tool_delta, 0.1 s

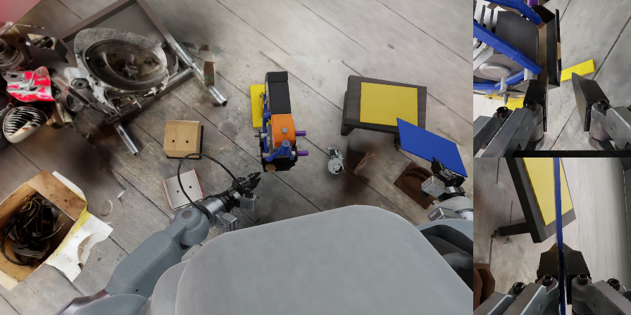R 587 952 230, 6 50 86, 30 -83 46, 4. L 70 1043 196, 64 52 56, 4 71 -70, 22. Camera 1203, 0 97 24, 100 0 0

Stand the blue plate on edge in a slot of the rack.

R485502484518496508496 L500500500500500500501
